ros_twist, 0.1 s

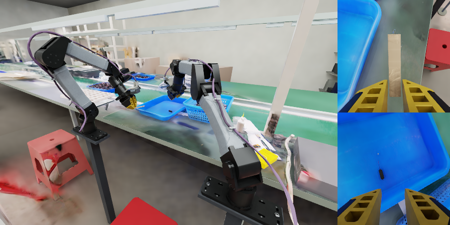R 428 97 116, 40 38 -83, 87 -43 23, 29. L 209 236 98, 14 -58 -80, -97 -25 1, 15. Camera -337 -324 397, 78 47 -40, 52 -86 0

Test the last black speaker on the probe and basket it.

right_twist: {linear: {x: 0.000, y: 0.018, z: -0.045}, angular: {x: 0.03, y: 0.01, z: 0.05}}
right_gripper: {position: 0.030}
left_twist: {linear: {x: 0.000, y: 0.000, z: 0.000}, angular: {x: 0.00, y: 0.00, z: 0.00}}
left_gripper: {position: 0.000}
